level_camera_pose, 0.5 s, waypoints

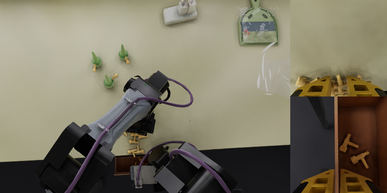R 30 967 -57, -50 87 1, -6 -5 100, 3. L -9 868 73, -5 96 -28, 98 -1 -20, 14. Camera 882, 2 98 20, 100 -2 0
R507742236450587501494495600003 L498717268495596472598499480014

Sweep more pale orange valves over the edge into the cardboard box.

R507742236450587501494495600002 L496717251498593463600499492013
